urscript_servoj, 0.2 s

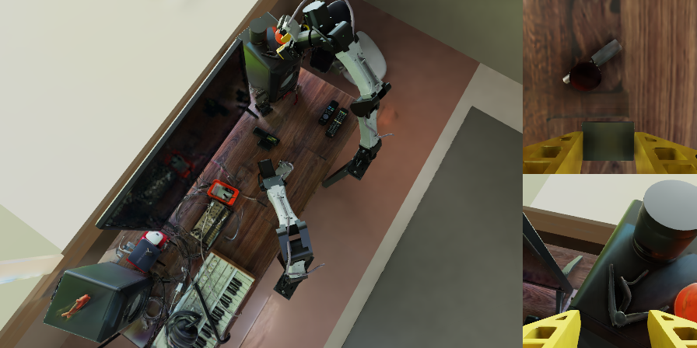R joints -11 122 149 -69 -18 -18, 523 -362 371, 76 18 -62, 25 -97 3, 41. L joints -41 114 78 -45 16 49, 274 20 45, -6 -30 -95, -100 2 5, 30. Camera 221 236 1251, 11 -17 -98, -83 -55 0
servoj([-0.1963, 2.1253, 2.5995, -1.1963, -0.3200, -0.3163]) # right
rq_move(142) # right
servoj([-0.7101, 1.9862, 1.3538, -0.7824, 0.2779, 0.8537]) # left
rq_move(173) # left

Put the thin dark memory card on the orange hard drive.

servoj([-0.6757, 1.9185, 1.4249, -0.8772, 0.2815, 0.8880]) # left
rq_move(255) # left
